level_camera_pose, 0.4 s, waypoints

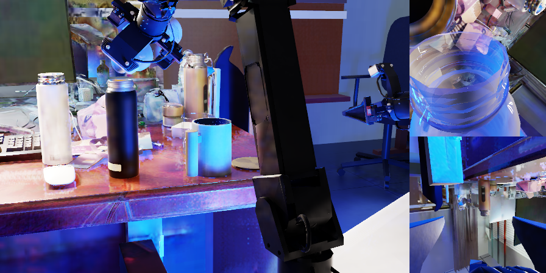R 355 197 1089, -70 24 67, -70 -3 -72, 88. L -135 53 982, -36 57 74, -75 -64 13, 72. Camera 296, 0 23 97, 100 0 0
R589549522430524567430497428088 L466513495464557574425436513072

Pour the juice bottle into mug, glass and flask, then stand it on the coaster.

L466514496465557575423437512031
